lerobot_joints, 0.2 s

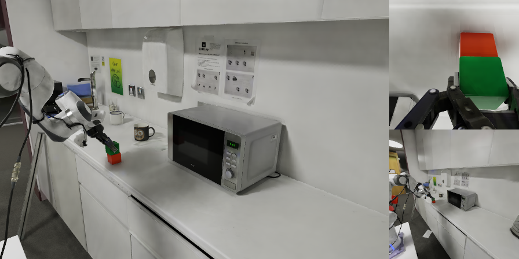R joints 35 17 -2 -115 -46 155 71, 600 365 76, 57 0 -82, -1 100 -1, 51. Camera 89 -783 571, 64 70 -31, 74 -67 2
{"j1.pos": 35.1, "j2.pos": 16.8, "j3.pos": -1.7, "j4.pos": -115.1, "j5.pos": -45.6, "j6.pos": 154.6, "j7.pos": 71.3, "grip.pos": 58}

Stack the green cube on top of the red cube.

{"j1.pos": 35.8, "j2.pos": 17.6, "j3.pos": -2.7, "j4.pos": -114.3, "j5.pos": -46.1, "j6.pos": 155.3, "j7.pos": 72.6, "grip.pos": 12}
